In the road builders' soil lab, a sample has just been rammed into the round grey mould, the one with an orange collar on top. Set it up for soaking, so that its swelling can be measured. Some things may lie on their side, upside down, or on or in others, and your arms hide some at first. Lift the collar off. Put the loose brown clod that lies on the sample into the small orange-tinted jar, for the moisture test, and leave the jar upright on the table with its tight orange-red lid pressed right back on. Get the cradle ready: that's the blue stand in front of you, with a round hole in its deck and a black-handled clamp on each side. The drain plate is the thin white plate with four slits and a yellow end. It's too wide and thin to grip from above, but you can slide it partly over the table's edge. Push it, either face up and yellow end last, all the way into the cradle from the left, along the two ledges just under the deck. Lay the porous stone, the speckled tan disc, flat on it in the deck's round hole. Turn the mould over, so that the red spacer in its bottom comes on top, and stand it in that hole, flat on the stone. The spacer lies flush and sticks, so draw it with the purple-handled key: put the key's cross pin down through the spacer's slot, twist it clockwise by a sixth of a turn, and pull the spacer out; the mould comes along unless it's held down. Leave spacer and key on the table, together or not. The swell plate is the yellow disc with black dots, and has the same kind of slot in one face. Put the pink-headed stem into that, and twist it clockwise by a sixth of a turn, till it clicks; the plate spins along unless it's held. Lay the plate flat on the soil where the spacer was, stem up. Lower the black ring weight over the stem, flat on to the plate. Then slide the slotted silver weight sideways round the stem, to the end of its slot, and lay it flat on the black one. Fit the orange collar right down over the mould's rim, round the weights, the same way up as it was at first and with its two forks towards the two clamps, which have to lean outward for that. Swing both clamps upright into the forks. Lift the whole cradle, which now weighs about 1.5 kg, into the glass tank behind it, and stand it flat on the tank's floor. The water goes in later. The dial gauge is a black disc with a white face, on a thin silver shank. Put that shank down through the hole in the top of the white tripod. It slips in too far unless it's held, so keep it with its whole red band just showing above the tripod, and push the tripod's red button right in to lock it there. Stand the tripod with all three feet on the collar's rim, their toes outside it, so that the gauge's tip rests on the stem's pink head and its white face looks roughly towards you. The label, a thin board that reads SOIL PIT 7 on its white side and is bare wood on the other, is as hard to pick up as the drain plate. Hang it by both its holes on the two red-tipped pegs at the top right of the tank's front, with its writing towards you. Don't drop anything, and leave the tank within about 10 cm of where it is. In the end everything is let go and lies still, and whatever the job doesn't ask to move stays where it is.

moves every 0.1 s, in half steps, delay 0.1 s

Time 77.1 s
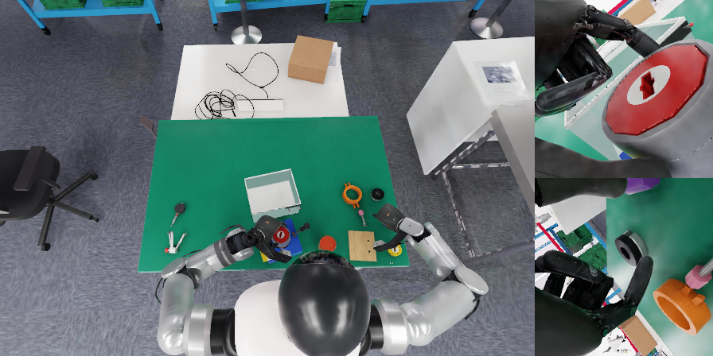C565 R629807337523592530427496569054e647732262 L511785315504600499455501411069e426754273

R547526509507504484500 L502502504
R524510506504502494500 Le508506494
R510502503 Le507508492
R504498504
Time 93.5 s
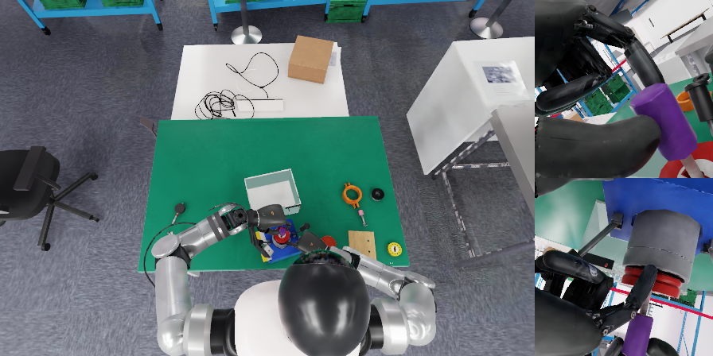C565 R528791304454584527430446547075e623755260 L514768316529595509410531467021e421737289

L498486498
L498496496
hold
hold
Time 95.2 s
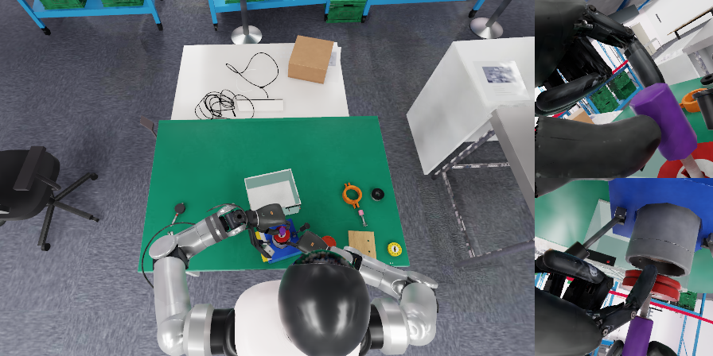C565 R529786303455585526431448551075e626753259 L513765316529595510412530464020e419736289

R591440542485554513493 L476490526490490505490
R599460544483558515495 L451478551483480511490
R603488543479560515493 L421464573481468517490
R601506544481560515494 L407458576479460519490
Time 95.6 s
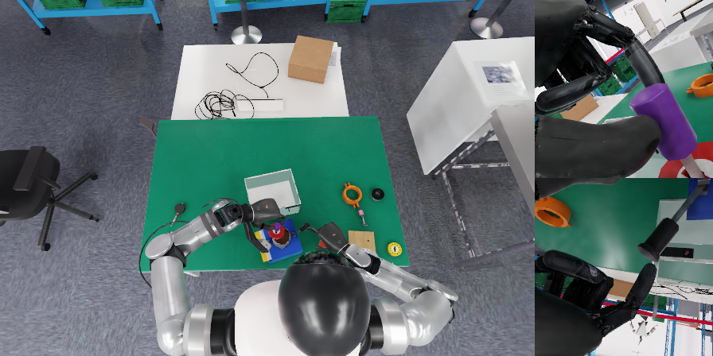C565 R548776312459585532462452579069e635749252 L506763322522597503414521453020e416734289

R601530544481562513492e498508438 L392460571485452519490
R601546546479562513495e480520439 L386464561491448519490
R599560544479562517492 L381494552501444516490e431478460
R597564544481562515494 L381520546511442513490e434496446
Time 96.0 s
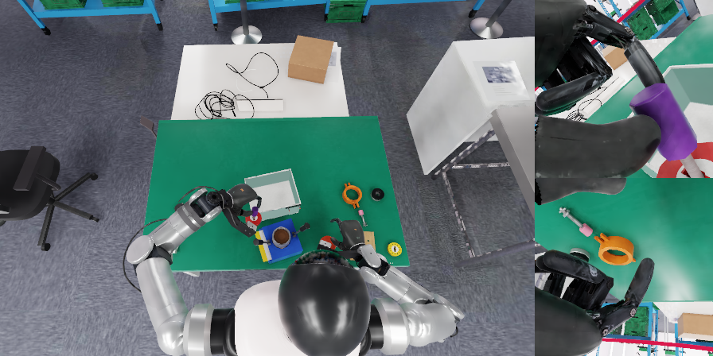C565 R569783322466587536505464593056e635751241 L484756336509600499435505424020e406728286

R597570544479562515492 L394564535514450507490
R595570546481560515495e432542476 L412590532518458501490
R595568548483560515492e419546485 L430616527518466497490
R595568546481564517494 L442622528520472493490
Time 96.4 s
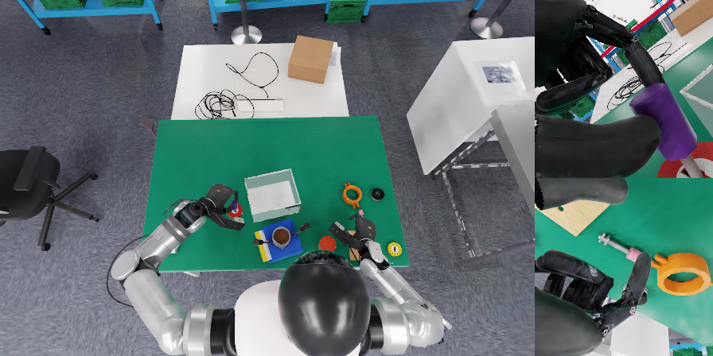C565 R589799331474590535547480586044e625757238 L465768345505599514464515408020e397731275

R593556548481560515494 L457626523518478493490
R590542552485556513500e400536538 L467626520516482493490
R565526540491544511500 L483602511508490494490
R540514528495532510500 L494578502502496498490
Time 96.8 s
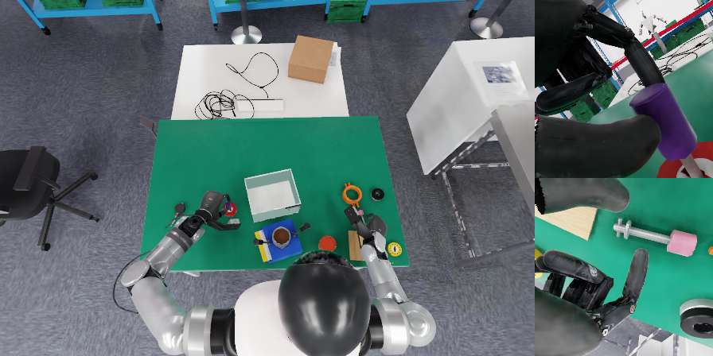C565 R607810338480593532576494565036e611763241 L456789350507596529478529407020e400741269

R521500519498516506500 L502550502
R507494512502506504500 L502540498
R500492506e464506502 L502520502500500500531
R500492506e456506503 L504506504498500500531
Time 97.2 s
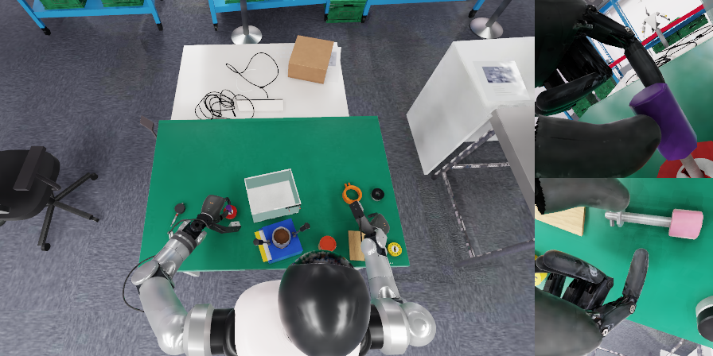C565 R612813341480593531584500555036e603765245 L455802351507595529481530407021e406745269

R498494506 L504498504500500500521
R503492508 L502498504500500500505
R504494504
hold
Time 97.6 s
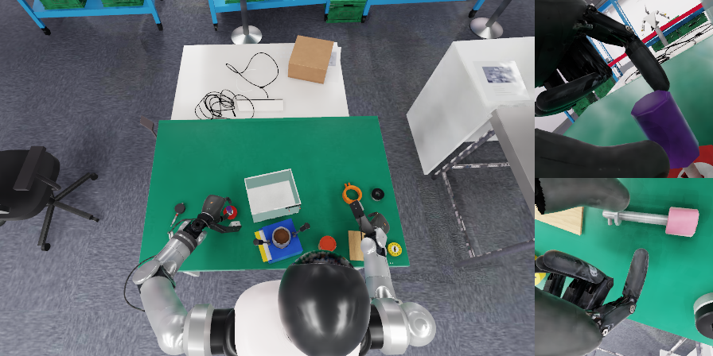C565 R612812341480593532584500554036e599765245 L455802351507595529481530407042e406746269

hold
hold
hold
hold
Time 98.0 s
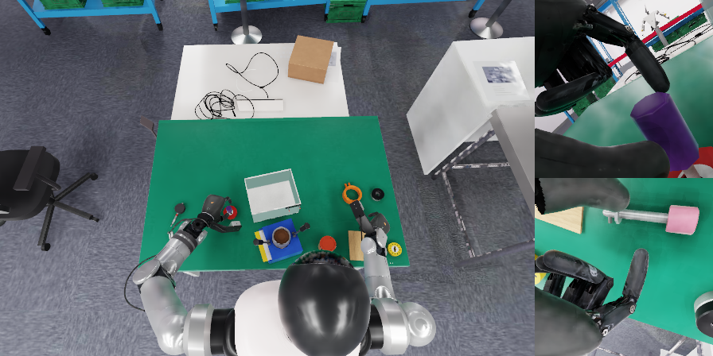C565 R612812341480593532584500554036e598766245 L455802351507595529481530407043e406745270

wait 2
R496518506 L500482496
R493534512 L497460492
R491538515500498500493 L496454494
R491530515500498498493e470500528 L494460498
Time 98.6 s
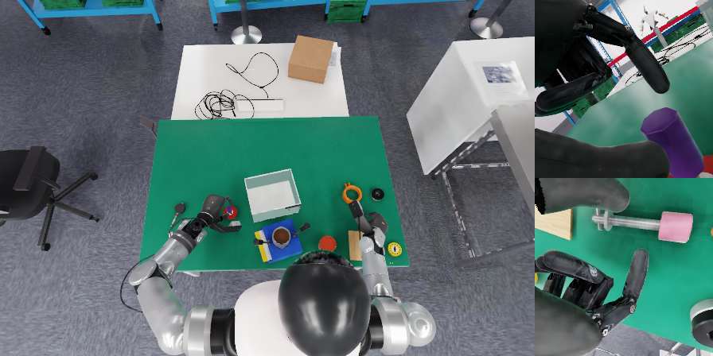C565 R611815342480592532584500554036e597766247 L456798350507596528480529406043e404744269

R495518508500500498484e467500518 L496478500
R492510503500502504487 L496490502
R500506498500500502484
R502506498498500500489
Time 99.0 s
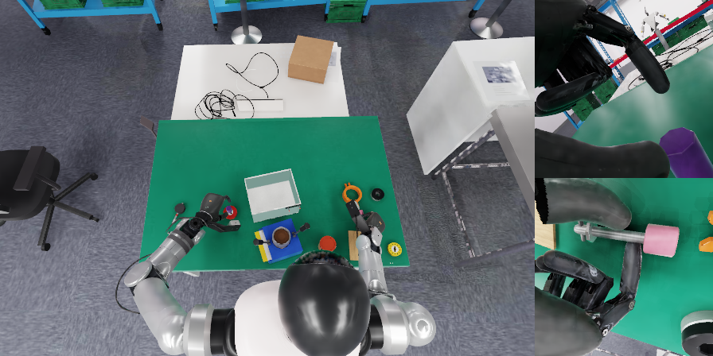C565 R610819345480592533584499555011e593765251 L455794350507596529480529407043e402742268

R502506498498502500495e484500505
R502506498498502500495e482500505
R498506498500500502495
R498506496
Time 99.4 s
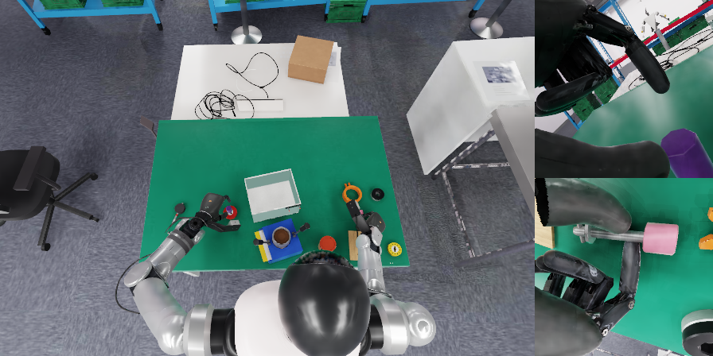C565 R610819345480592533584499554009e591765251 L455793350507595529480530407043e401742268

R500506496
R502504496
R500504496
R500504496
R500504496
R500504496
R500504496
R500504496
R500504496
R500504496
R500504496
R496474496498488500495
R490446497498476500495
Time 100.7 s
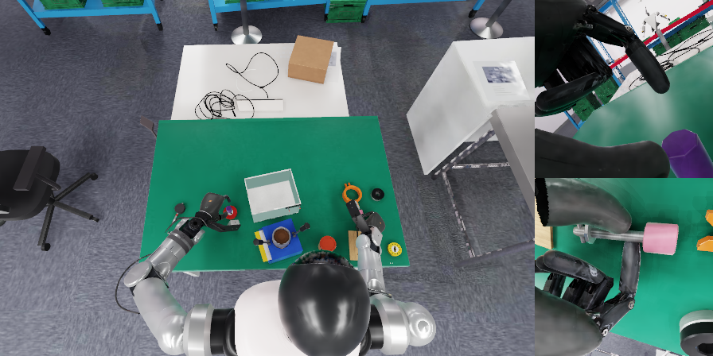C565 R609819344479592532583500556009e592765251 L455793350507595529480530407043e401742268

R486434507502456498495
R481440509504438498495
R482464507504432498495
R482484507502432498495
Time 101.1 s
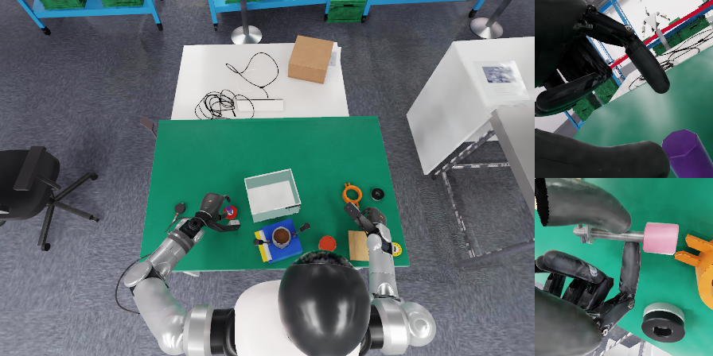C565 R605810344469593521558501582008e602765248 L455793350507595529480530407043e401742268

R481500509500434500495
R481506513502434500495
R481506513502434498495
R481502515502436498495
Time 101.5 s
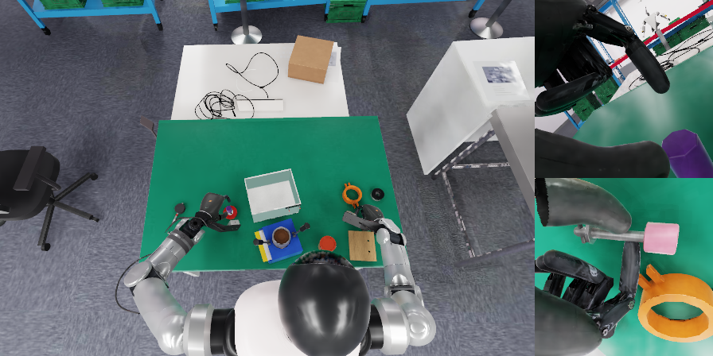C565 R599812343462592502512503599008e615760256 L455793350507595529480530407043e401742268

R487510517504456500495
R495520516504476500495
R495526510502488500495
R493522512
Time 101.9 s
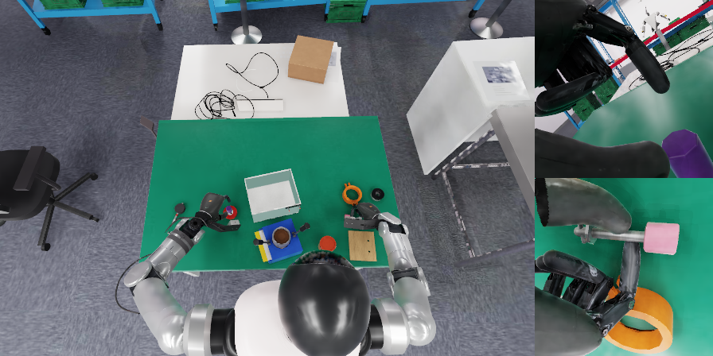C565 R598818344463593491484503599008e619754268 L455793350507595529480530407043e401742268

R493508512504498502519
R495500510502500500520
R494498504500500500513e508494505
R494498502e508494503
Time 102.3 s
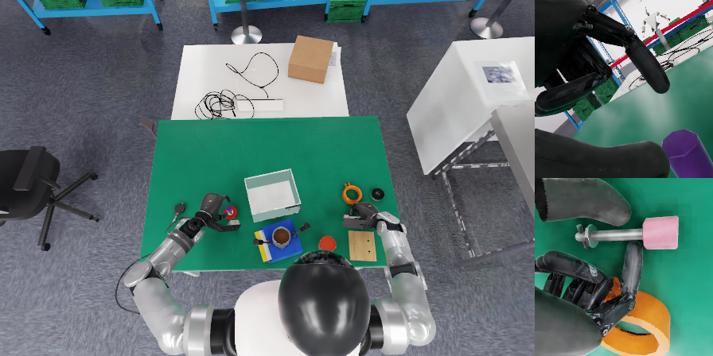C565 R597820345463592492484502599018e617753272 L455793350507595529480530407043e401742268

R496498500
R496498502
R496498502
hold
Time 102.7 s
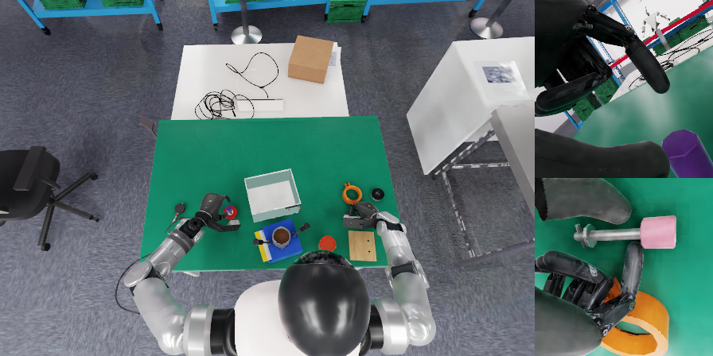C565 R597820345463593492484502599019e618753272 L455793350507595529480530407043e401742268

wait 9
R506476504
R516454505
R541434489504508494511
R554428468503516490511
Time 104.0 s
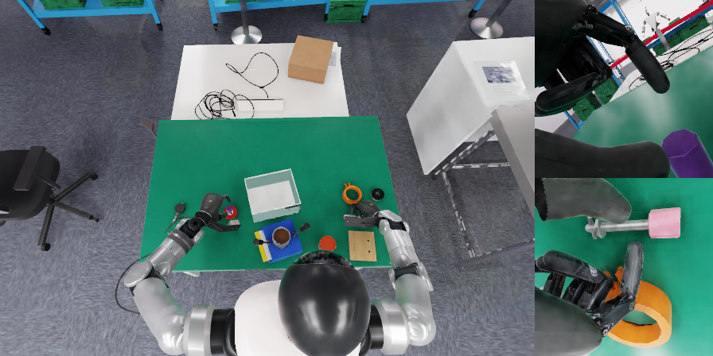C565 R599814345463593491485503599021e622752268 L455793350507595529480530407043e401742268

R570444435501524484522
R577460421499530478519e559488384
R582486411496534476527e547484385
R582502411498534476520
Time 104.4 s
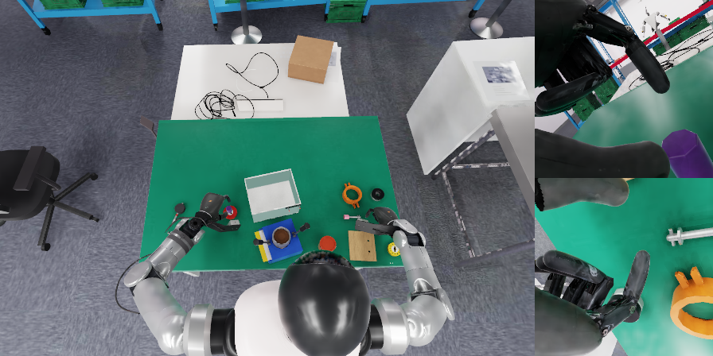C565 R613804333475597497505504600047e632752247 L455793350507595529480530407043e401742268

R580518411499534478527
R579524413497532478520
R571522419497530480521
R563516426499530484514
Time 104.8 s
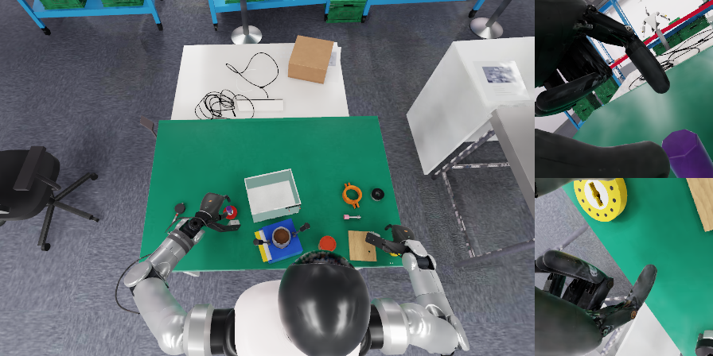C565 R631808316492600500530503595078e635749229 L455793350507595529480530407043e401742268

R547508447501522488507
R532502464499514492500
R513496485502506496500
R502496498
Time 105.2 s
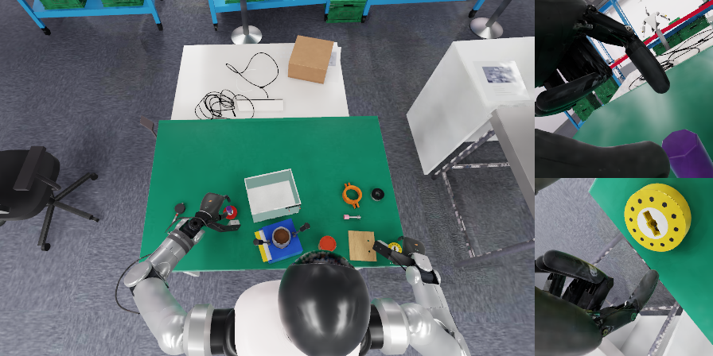C565 R640810305500600499543501590086e634747219 L455793350507595529480530407043e401742268

R496496504
R498496506
R498496506
R498496504
R498496504
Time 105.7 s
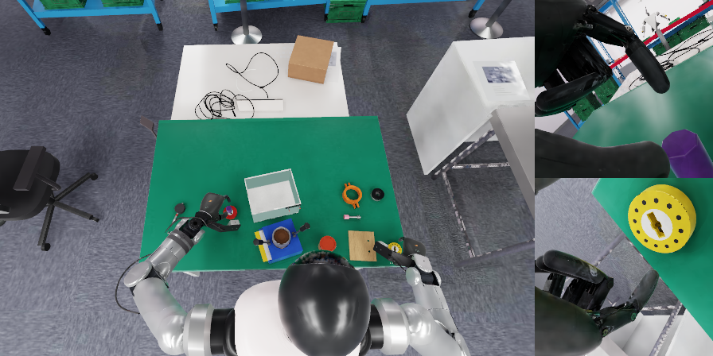C565 R640810305501600500543500590086e633747219 L455793350507595529480530407043e401742268

R498496504
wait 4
R500518500
R500536502
R498548498
R498544500
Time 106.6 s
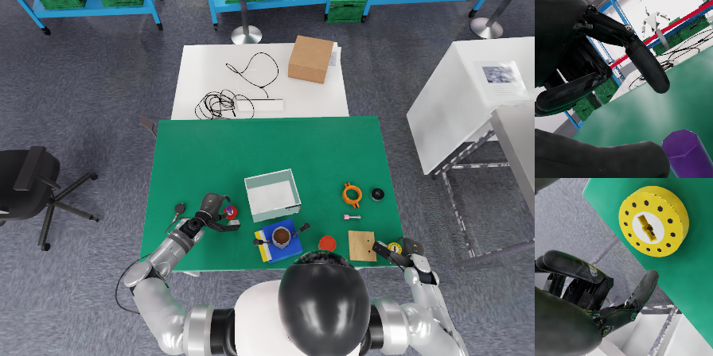C565 R640814306501600501543499590086e633749220 L455793350507595529480530407043e401742268

R498526498498502500460
R498510500498502500460
R500504500500502500460
R498504498500500502460
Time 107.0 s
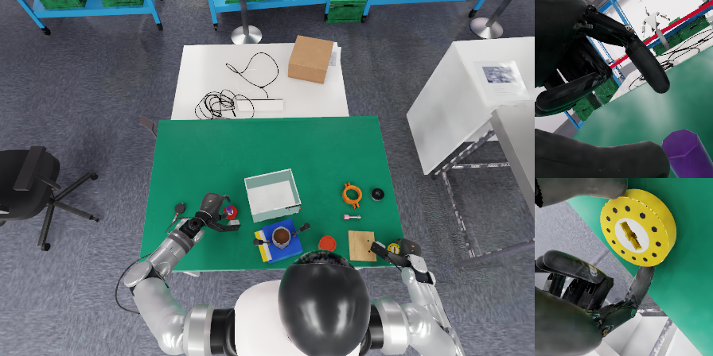C565 R640818306501600500544499590056e631750222 L455793350507595529480530407043e401742268

R498502496498500500460
R500502496498500500460
R500504496
R500502498
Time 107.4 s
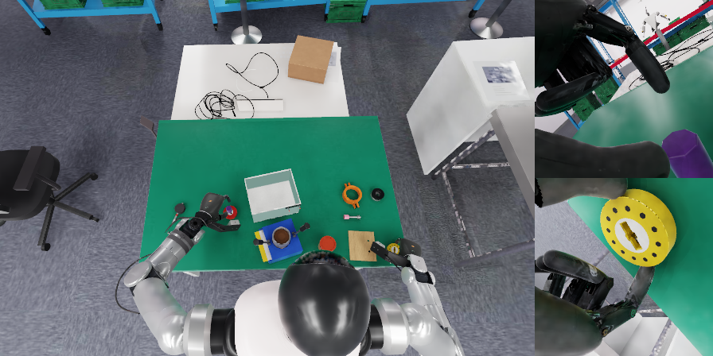C565 R640818306500600500544499590056e631750222 L455793350507595529480530407043e401742268

hold
R500502496
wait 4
R498478498 L513488491487502491505
R496454498 L527476484473502482505
R463434510514490503490 L539458481464504472509
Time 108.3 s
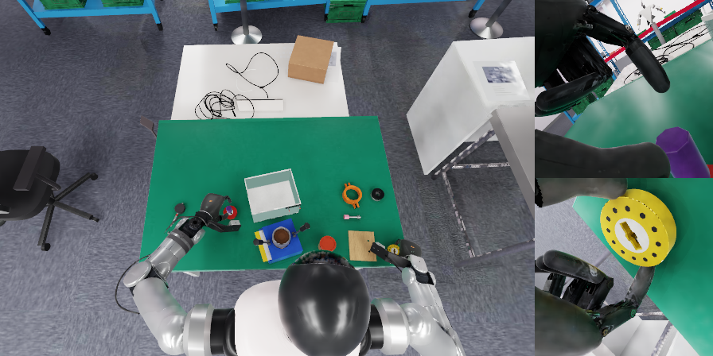C565 R639816305500600498544502590056e631750220 L457792348512597521481523405045e401742268

R429432515524482506490 L545450477456504467508
R401438512529478510490 L549448477454504465510
R391440513529476512490 L551448477456504463508
R384440511529474512490 L553448477454504463510
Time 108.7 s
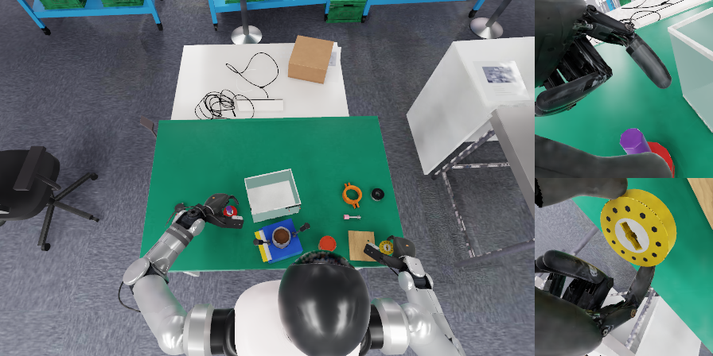C565 R624803306494599513533490594056e631748214 L466783343535593488481495402055e402740271

R387440513531474512490 L551450477452504465508
R385440513531474514490 L551450477454504465510
R387440513531474514490 L551452477454504465508
R387438513531474512490 L551454477452504465510
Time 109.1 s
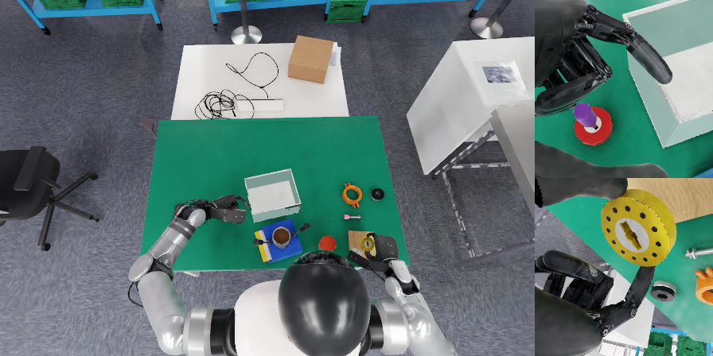C565 R601793308481594530516473595056e627749211 L476773337557570457473466410065e406741275

R387436515533476512490 L551452477452504465508
R385434517533476514490 L550454475454504465510
R385434517531474514490 L550456475454504463508
R387432517533474514490 L550458473450504463511
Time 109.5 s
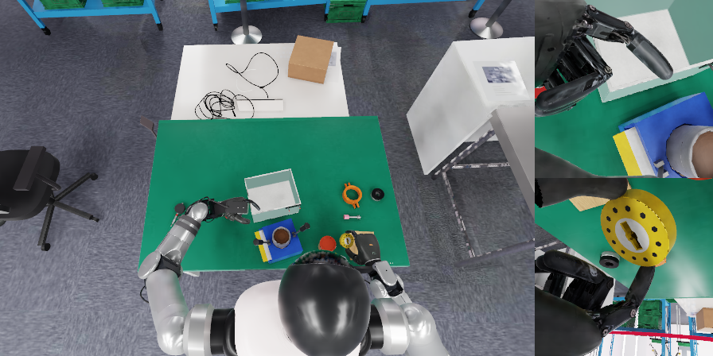C565 R577782309467584543501455589056e622753213 L487763332569534436459446427075e412744277

R387432517533474514490 L550456471450504465508
R387434517533474514490 L548460473454504469508
R387432517533476514490 L544464473458504471506
R387432517531476514490 L535476480471502478500
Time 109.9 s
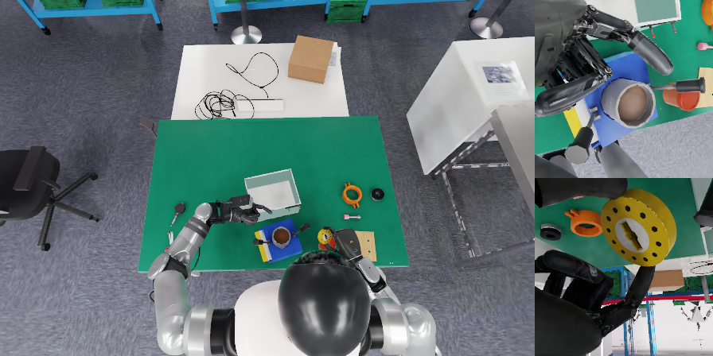C565 R554770311451571551490437577056e615759220 L496753326571492430442436449085e418748276

R387432517531476514490 L525486484479502485500
R389432517533474514490 L513494491490502493500
R387432517533474514490 L506500496
R395436517531478512490 Le488490507
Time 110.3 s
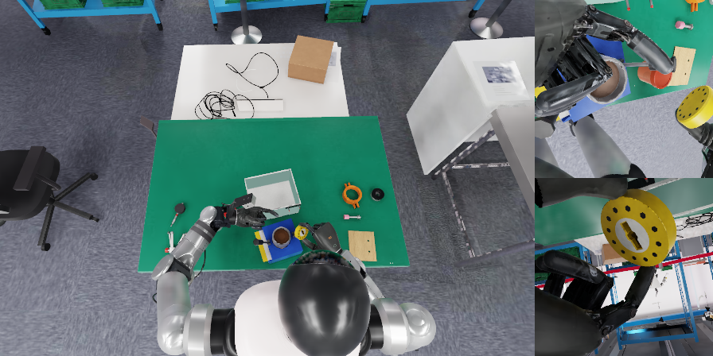C565 R530759313436556553483422561056e604764231 L500750324568477431436436458086e420750275

R401438514529478512490 Le489488509
R429452513523484511490
R451462511516490507490
R476478508508496503490e496498532
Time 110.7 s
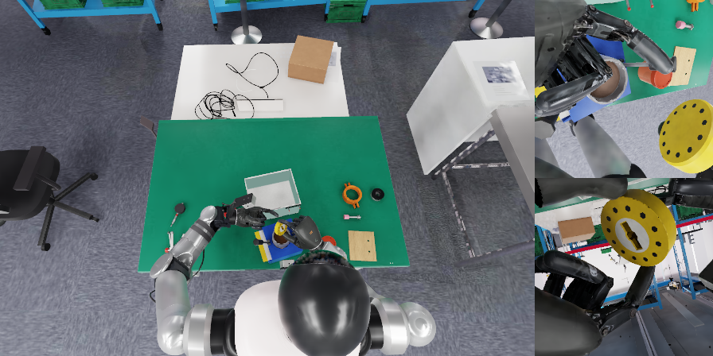C565 R513750315426543551481413546056e594766242 L500750324568477431436436458086e419749276

R492484505506498504490e505498520
R502492504
R502492504
R502490504
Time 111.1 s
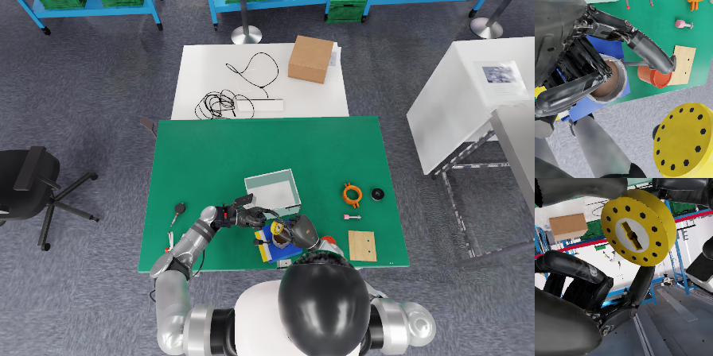C565 R511749315424541551481412544056e594766245 L500750324568477431436436458086e419749276

R502490504
R502492504
R502496502
hold
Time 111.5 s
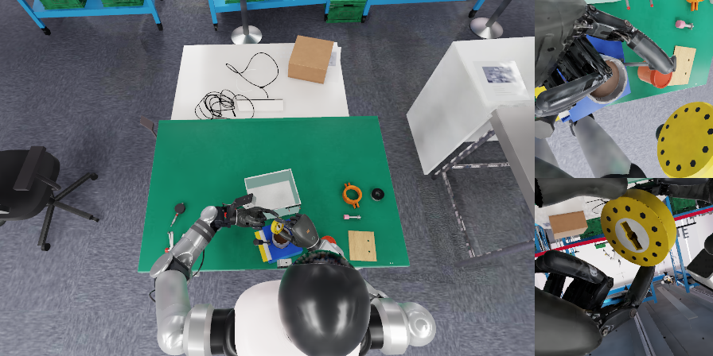C565 R511748316424540551482411543056e594766246 L500750324568477431436436458086e419748276

hold
hold
L511498489
L521496479
L524496470498500502500
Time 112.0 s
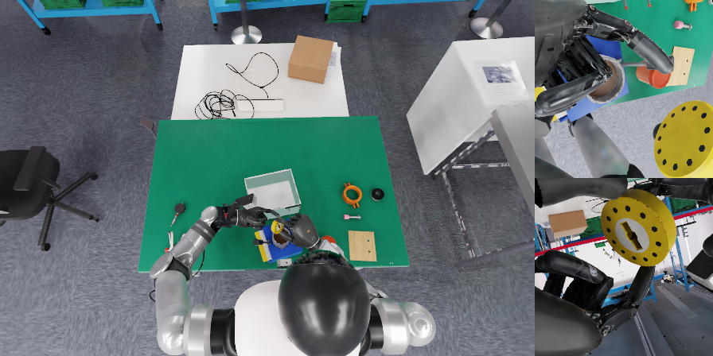C565 R511748316424540552482411542056e594766246 L502750323569477431436436458086e419749276

L524496470
L522496473
L522496475e490496499
L513498485500500500460e490492505
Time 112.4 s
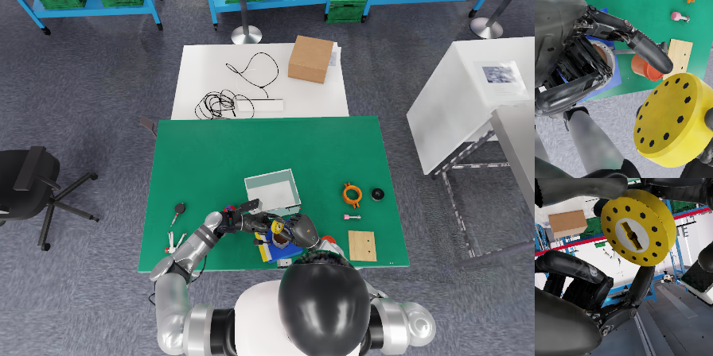C565 R511748316424540552482411542055e594766246 L506748318569477432436435458086e418750274

L502500496500500502460
L500502500500500500460
L500500500500500500460
L500500500500500500460
